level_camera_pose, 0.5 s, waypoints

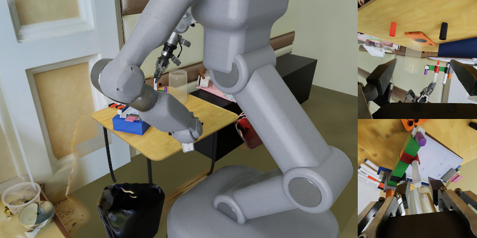R -117 519 1357, -41 88 -25, 32 -12 -94, 34. L 6 618 1103, -6 42 90, -98 13 -13, 88. Camera 713, 0 48 88, 100 0 0
R471630589459588475532488406034 L502655526494542590402513487088

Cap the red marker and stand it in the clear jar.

R471631590459588476532489406000 L502655526494543590402513487088
